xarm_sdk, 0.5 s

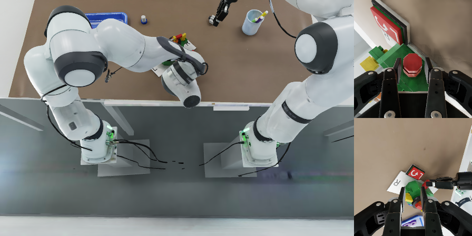R 447 -166 194, -27 33 -91, -94 14 33, 29. L 336 -7 35, 85 13 -51, -49 52 -70, 39. Camera -281 14 1001, 31 -1 -95, 1 -100 1
right.set_servo_cartesian([447.2, -165.6, 193.6, 160.2, 15.5, -103.7])
right.set_gripper_position(275)
left.set_servo_cartesian([335.6, -7.1, 34.8, -126.0, 30.8, -101.5])
left.set_gripper_position(369)

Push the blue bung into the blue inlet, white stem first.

right.set_servo_cartesian([447.1, -165.5, 193.5, 160.3, 15.5, -103.8])
right.set_gripper_position(278)
left.set_servo_cartesian([324.9, -14.3, 37.4, -126.2, 30.5, -102.2])
left.set_gripper_position(365)
